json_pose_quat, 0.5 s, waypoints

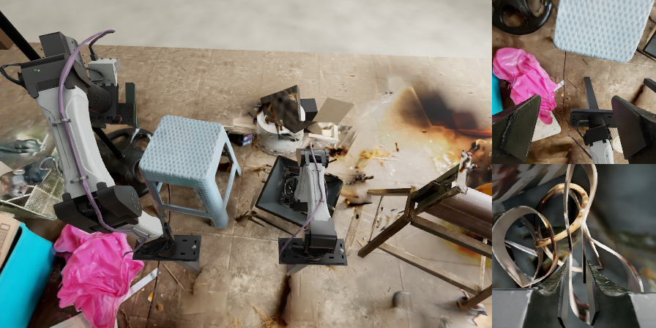R 320 -309 -343, 52 -51 -68, -70 -71 0, 19. L 261 320 303, 46 1 -89, 2 -100 0, 87. Camera -148 -31 844, 48 2 -88, 3 -100 -1
{"right": {"position": [0.320, -0.309, -0.343], "rotation": [0.149, 0.848, -0.350, 0.368], "gripper": 0.019}, "left": {"position": [0.261, 0.320, 0.303], "rotation": [0.004, -0.971, -0.010, -0.239], "gripper": 0.087}}

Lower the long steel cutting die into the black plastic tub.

{"right": {"position": [0.326, -0.310, -0.395], "rotation": [0.141, 0.862, -0.335, 0.354], "gripper": 0.000}, "left": {"position": [0.284, 0.265, 0.273], "rotation": [-0.012, -0.968, 0.013, -0.251], "gripper": 0.058}}
